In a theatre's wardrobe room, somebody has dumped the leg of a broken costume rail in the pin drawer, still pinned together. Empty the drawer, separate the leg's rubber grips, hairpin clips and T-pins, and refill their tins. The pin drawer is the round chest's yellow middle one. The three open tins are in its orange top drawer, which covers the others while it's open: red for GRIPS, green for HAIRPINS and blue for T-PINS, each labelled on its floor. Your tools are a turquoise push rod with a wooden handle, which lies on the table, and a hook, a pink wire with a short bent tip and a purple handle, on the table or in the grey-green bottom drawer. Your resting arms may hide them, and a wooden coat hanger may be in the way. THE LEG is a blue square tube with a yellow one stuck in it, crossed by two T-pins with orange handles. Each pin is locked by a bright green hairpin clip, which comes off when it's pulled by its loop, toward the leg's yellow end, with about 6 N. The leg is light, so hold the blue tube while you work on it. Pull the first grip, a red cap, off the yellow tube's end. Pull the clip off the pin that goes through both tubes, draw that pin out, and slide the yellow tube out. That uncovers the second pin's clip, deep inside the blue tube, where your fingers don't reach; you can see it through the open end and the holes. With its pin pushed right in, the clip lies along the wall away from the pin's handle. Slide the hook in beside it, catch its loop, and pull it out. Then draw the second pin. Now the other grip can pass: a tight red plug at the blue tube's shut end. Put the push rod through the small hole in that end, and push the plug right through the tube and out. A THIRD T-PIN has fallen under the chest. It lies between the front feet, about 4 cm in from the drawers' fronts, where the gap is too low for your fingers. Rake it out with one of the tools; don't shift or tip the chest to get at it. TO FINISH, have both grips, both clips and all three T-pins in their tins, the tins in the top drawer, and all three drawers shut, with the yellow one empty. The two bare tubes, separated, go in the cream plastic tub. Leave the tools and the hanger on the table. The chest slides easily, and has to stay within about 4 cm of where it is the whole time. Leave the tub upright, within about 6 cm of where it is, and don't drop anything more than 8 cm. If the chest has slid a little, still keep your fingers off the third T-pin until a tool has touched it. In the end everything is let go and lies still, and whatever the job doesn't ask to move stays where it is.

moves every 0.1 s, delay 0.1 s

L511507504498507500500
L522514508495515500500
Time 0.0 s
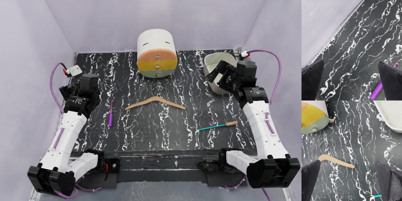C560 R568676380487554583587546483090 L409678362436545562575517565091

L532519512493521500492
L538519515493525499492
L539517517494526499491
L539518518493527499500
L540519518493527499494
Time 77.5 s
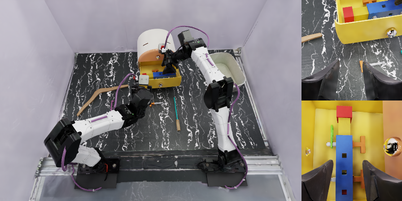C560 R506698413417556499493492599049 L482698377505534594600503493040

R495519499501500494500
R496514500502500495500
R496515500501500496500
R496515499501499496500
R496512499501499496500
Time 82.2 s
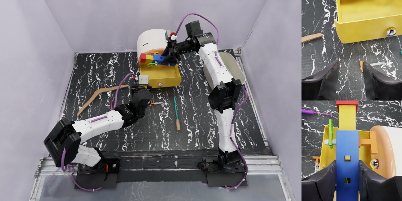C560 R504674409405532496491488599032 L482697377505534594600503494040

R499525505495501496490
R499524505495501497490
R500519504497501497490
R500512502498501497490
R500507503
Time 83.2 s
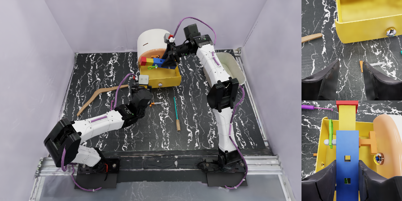C560 R504681410407535495492494600032 L482697377505534594600503494040

R500497499
hold
hold
R512494493499502500490
R524488486497505499490
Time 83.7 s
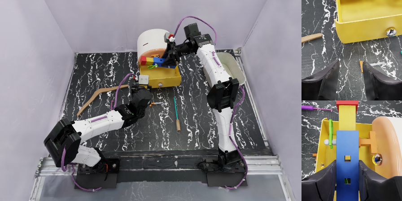C560 R504680411407535495492493599032 L482697377505534594600503494040

R535482480496508499490
R531471485501507500490
R532461484504508500490
R533464482504508499490
R536474476499509497490
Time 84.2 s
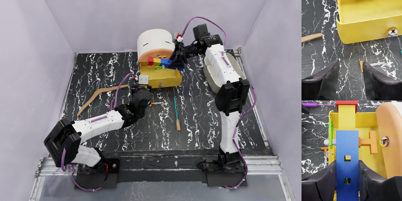C560 R515677405407537500499498600032 L482697377505534594600503494040

R529482482499508497490
R530482480500508496490
R531484477501508495490
R536484471501509493490
R530485477502507495490
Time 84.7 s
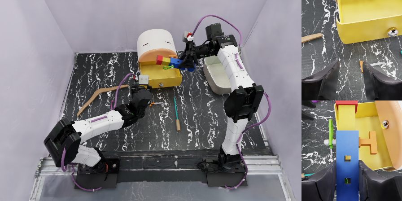C560 R526671399410542509509497600032 L482697377505534594600503494040

R530483475507507493490
R530487473510507491490
R529492472510507490490
R530489473515506489490
R528488474520505488490
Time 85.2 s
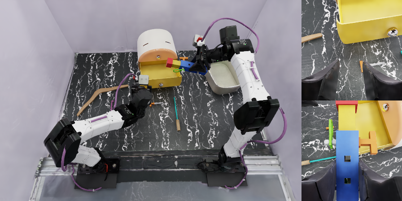C560 R537665390415548521517488598032 L482697377505534594600503494040

R524493475523505488490
R521494479526504488490
R518493484529503489490
R515492489531503489490
R514494492531503489490
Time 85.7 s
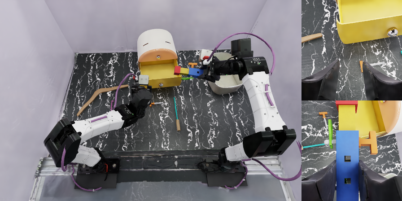C560 R545662376422551536517462591032 L482697377505534594600503494040

R512494494531503490490
R511492496532502491490
R509492496533501491490
R506491496533501492490
R505489495534501492490
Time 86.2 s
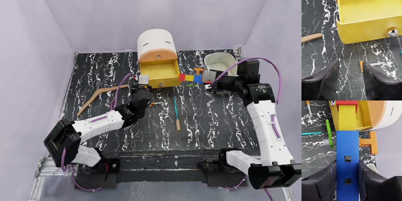C560 R549663368428545553513434574032 L482697377505534594600503494040

R503488497532501493490 L514504506502498500507
R503486500529501494490 L527508511504497500507
R503486502526501495490 L539511516505496499505
R502488506521501496490 L535511513505497499500
R502490504520501497490 L534508514506496498500
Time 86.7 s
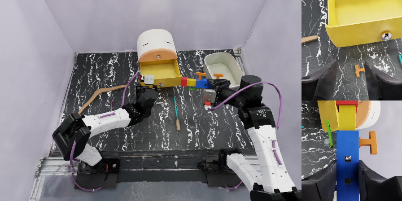C560 R551662362430533563508415552032 L489701380503532595600505495046

R502490502521501497490 L535504516508494496500
R502490499522501497490 L542505519508494496500
R502488500520501497490 L534507514506495497500
R502486498523501497490 L524507521505495498500
R502485495527501497490 L516504530505495498500
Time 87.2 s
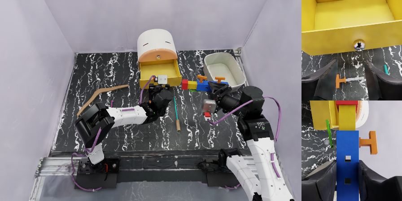C560 R551662359430523568505407536032 L502704386499526597600504500046

R503489491530501496490 L510501538504497498500
R503487489533501496490 L503504540
R503483495527501497490 L495505541
R502482501520502498490 L498504541
R502482505513502500490 L502505541499503501500
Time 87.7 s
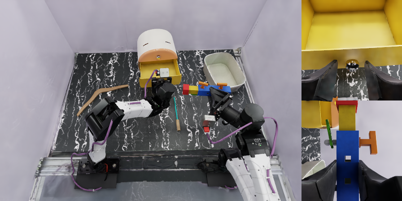C560 R552662353430508571500401511032 L504703398495522597600500506046

R502485506510502500490 L502507541499504502500
R502489506508502500490 L502508540499504502500
R502491506507502500490 L502509539498504503500
R502492505506502501490 L503509528498504503500
R501493504504502501490 L503510525498504503500
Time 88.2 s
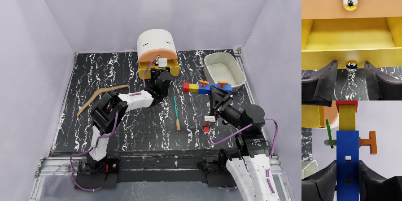C560 R552660353429504571500400505032 L503702413494521598600499507046

R501494503503501501490 L502511522497504503500
R501495502 L502512523497504503500
R501498502 L501513519497504504500
L500515516497504504500
R501502501 L501515513497504504500
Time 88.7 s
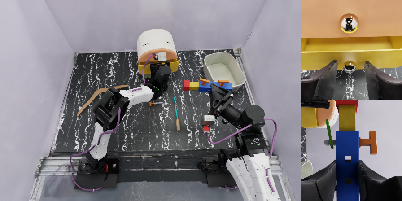C560 R552657354430500571500400500032 L503702420494520598600498506046

R501502500 L501514514497504504500
L501514512497503504500
L501514512497503504500
L501514512497503504500
L500514512496503504500
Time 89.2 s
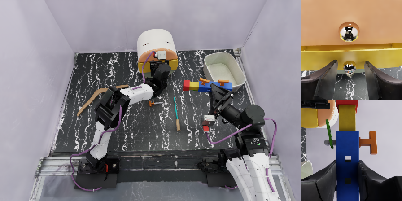C560 R552657354430500571500400500032 L503702423494520598600498506046

L500514511496503504500
L500514508496503504500
L500514506497503503500
L501515504497503503500
L501515504497503504500
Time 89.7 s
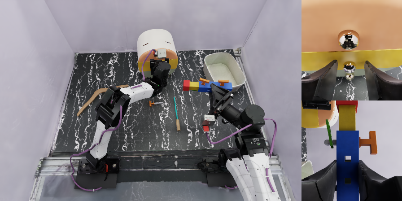C560 R552658354430500571500400501032 L503702425494520598600498506046

L500514504497503503500
L500509503498502502500
L499503503
L498499502
L498498502
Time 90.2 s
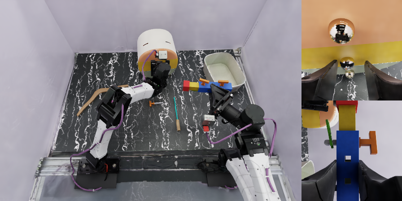C560 R552658354430501571500400502032 L503706426497523597600502503046

L498497502
L498497502
L498498502
L498498502
L499497501
L499497501
L500498500
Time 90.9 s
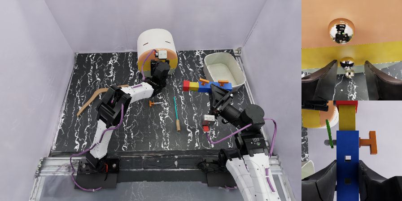C560 R552658354430501571500400502032 L503706426497524597600502502046

L500498500
L500498500
L500498500
L500498500
L500498500
L500498500
L500498500
L500498500
L500498500
R515499506501507500490 L501498487
R529499512501514500490 L503498474
R532499513500515500490 L503498470
R522500509500511500490 L504481469
R509500504500505500490 L507460473
R502500502 L508451476
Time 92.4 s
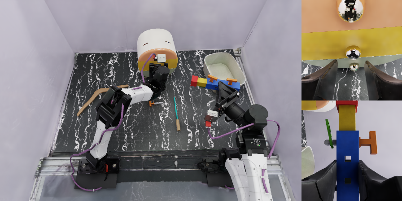C560 R560658357440501580501400501032 L501708423495524597600503504046

R502500502 L505453479
R502500502 L505462483
R501500502 L505473485497501501500
L506480485496502502500
L505483484496502502500
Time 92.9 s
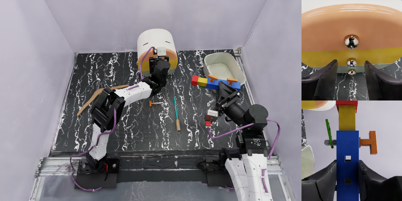C560 R560658358441501581501400501032 L502694421495520598600500505046

L505482484497502502500
L505480485498502501500
L506478485
L506478485
L506479485
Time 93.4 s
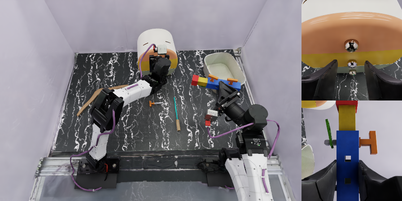C560 R561658358442501581501400501032 L502691421495521598600501505046

L505482484
L505485484
L505488484
L505488485
L506488485
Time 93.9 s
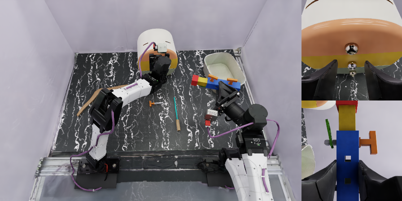C560 R561658358442501581501400502032 L502689421495521598600502505046

L505489486
L503492491
L500499496
L498505500
L499508502
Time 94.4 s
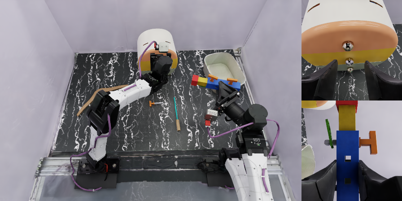C560 R561658358442501581501400502032 L503684417497522598600501503046

L499506502
L500505502
L500505502
L501505501
L501505501
L501505501
L501505501
L501504501
L501504501
L501504501
L501504501
L501504501
L500502501
